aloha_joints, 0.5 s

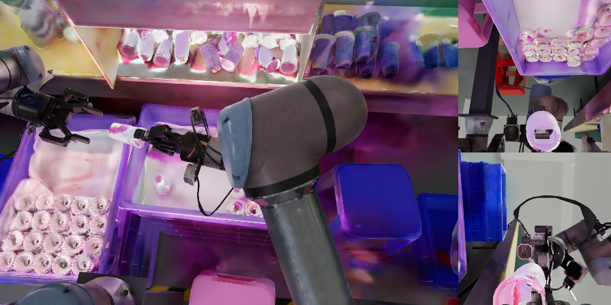R joints 116 -27 102 -262 -35 96, 402 280 95, 16 99 6, 0 -6 100, 5. L joints 113 -62 105 -79 -143 150, 414 400 99, -13 -93 -35, 99 -14 -1, 75. Camera 72 3 751, 41 7 -91, 9 -100 -4
[1.981, -1.075, 1.827, -1.378, -2.497, 2.626, 0.85, 2.025, -0.468, 1.788, -4.577, -0.604, 1.682, 0.06]

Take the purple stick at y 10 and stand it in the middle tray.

[1.981, -1.075, 1.827, -1.378, -2.497, 2.626, 0.84, 2.023, -0.471, 1.786, -4.572, -0.586, 1.678, 0.00]
